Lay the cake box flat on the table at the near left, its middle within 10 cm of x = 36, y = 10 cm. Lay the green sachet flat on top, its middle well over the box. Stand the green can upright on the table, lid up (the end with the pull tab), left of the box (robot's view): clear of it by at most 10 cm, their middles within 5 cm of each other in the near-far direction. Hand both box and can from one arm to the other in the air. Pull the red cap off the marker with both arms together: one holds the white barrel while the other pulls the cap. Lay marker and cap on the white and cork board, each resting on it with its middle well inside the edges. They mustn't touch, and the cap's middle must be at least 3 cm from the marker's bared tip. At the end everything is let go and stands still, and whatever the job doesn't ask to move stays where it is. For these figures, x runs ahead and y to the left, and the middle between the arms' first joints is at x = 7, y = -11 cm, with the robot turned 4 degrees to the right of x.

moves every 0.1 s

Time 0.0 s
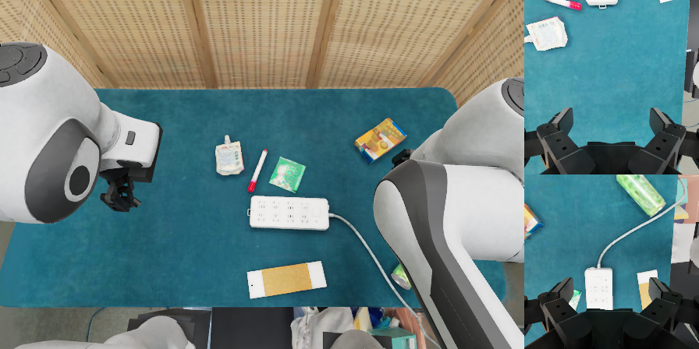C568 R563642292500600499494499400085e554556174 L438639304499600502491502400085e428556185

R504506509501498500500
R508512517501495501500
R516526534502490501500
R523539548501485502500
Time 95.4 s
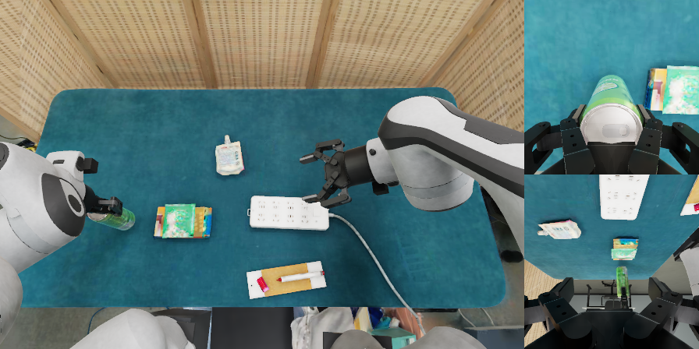C568 R520658311420560501499500400084e575550214 L401681300501600503600498503054e445549214

R503497502 L498525504496505501490
R503497502 L498515505497505501490
R503497502 L497509505497504502490
R503497502 L497505505498504502490
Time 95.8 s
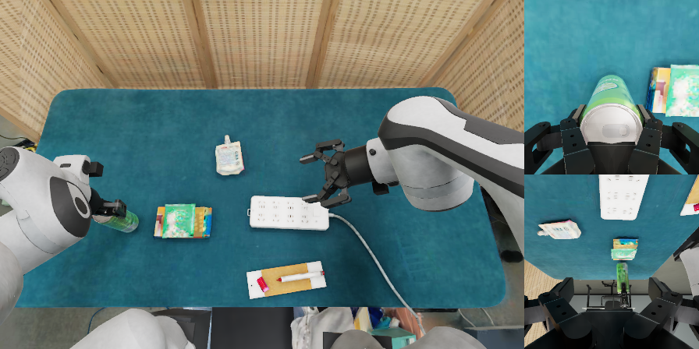C568 R520658311420561501499500400084e575550214 L401685299502600502600498503054e442548218

R503497502 L497505505498504502490
R502497502 L497505505498505502490
R501497501 L497505505498505502490
R500498501 L497505505498505502490
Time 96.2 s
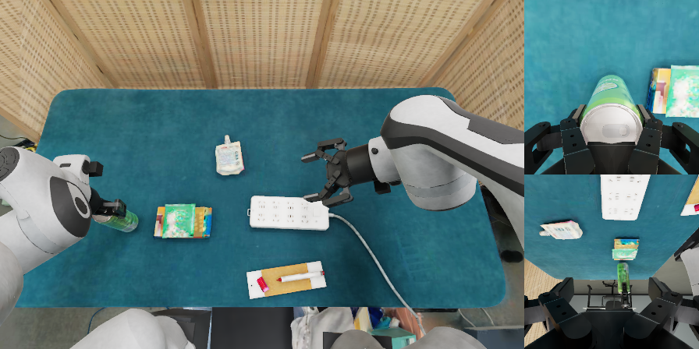C568 R521658312420561501499500400084e576550214 L401685300502600503600498503054e442548218

L497505505498505502490
L497505504497505502490
L498506504498504501490
L499506504
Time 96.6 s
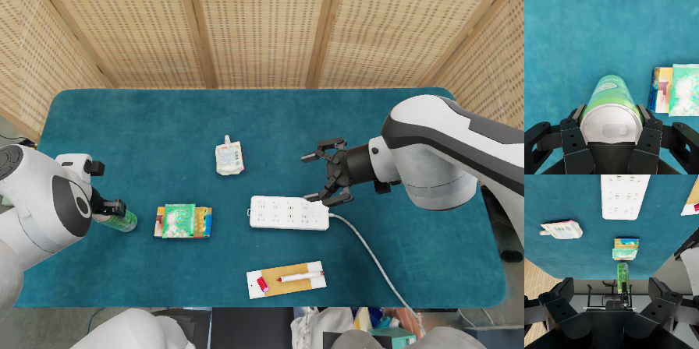C568 R521657312420560501499500400084e576550214 L400685300500600502600500500054e442548219

L499505503
L499504502
L499503502
L499503502
L499503502
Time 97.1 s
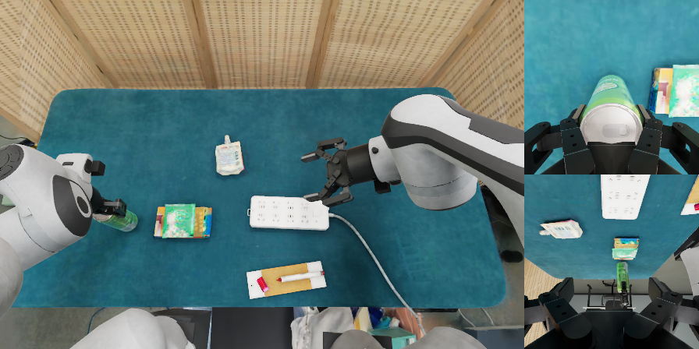C568 R521657312420560501499500400084e576550214 L400685300501600502600499500054e441548220

L499503502
L499503502
L499503501
L500502501
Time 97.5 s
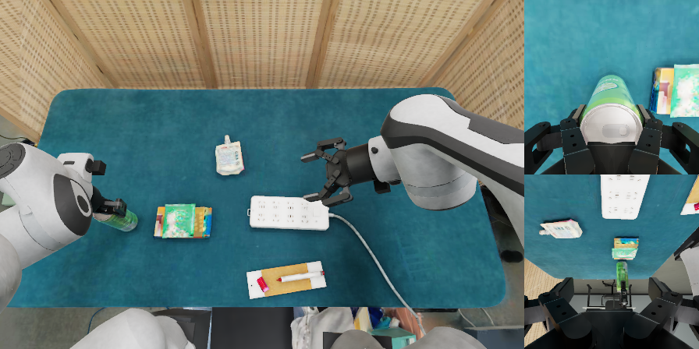C568 R521657312420560501499500400084e576550214 L400686301501600501600499499054e440548221

hold
hold
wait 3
L500502499
L500504499
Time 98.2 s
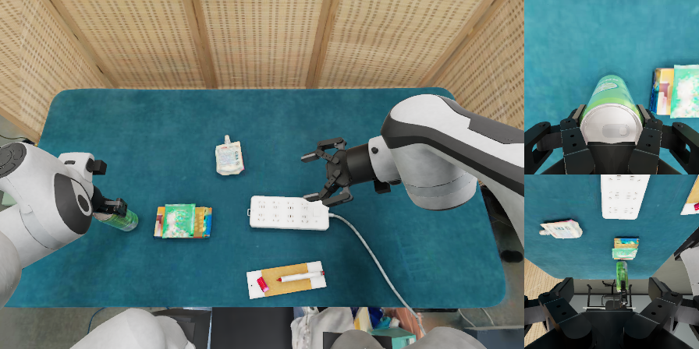C568 R521657312420560501499500400084e576550214 L400687301501600501600499499054e440548222

L500506499
L500508498
L500509498
L500510497
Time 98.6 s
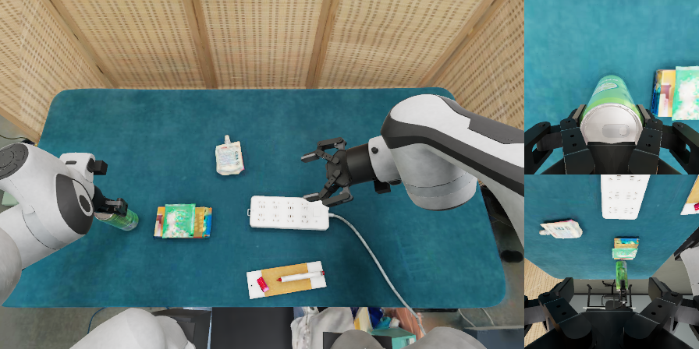C568 R521657312420560501499500400084e576550214 L400687301500600501600500498054e439548223

L501510497
L500500500
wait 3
L500500500500500500531
L500500500500500500531
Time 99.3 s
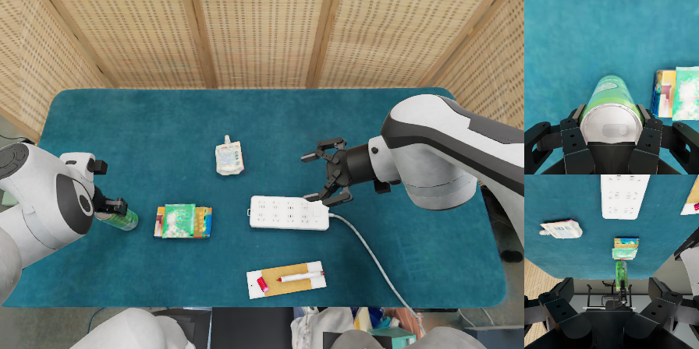C568 R521657312420560501499500400084e576550214 L400687302500600501600500498057e439548223

L500500500500500500531
L501500499500500500525
L501502497499500500514
L501503496
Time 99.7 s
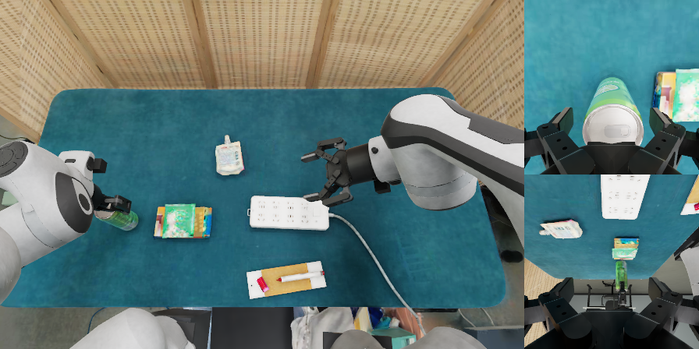C568 R521657312420560501499500400084e576550214 L400687302500600502600500498085e439548223

L502503496
L502503496
L502503496
L502503496
L502503496
L502503496
L502503496
L501490496
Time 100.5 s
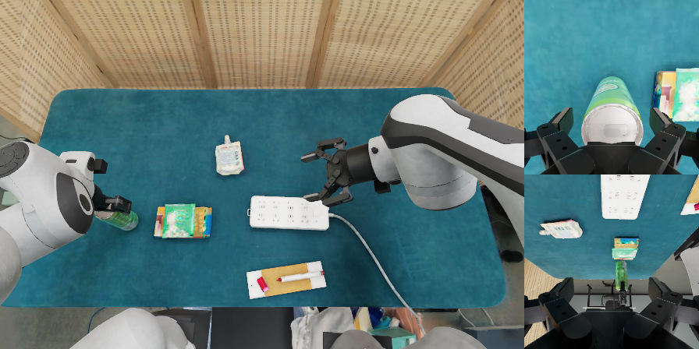C568 R521657312420560501499500400084e576550214 L400687302500600501600500498085e439548222

L501477497
L500456499
L498437500
L497434500503500501500
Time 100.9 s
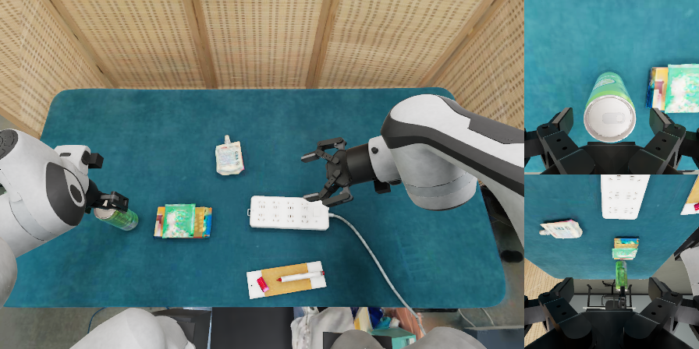C568 R521657312420560501499500400084e576550214 L400679302501600498600499499085e443549218

L498439499504500501500
L500458497504501501500
L502476497503501500500
L503488497
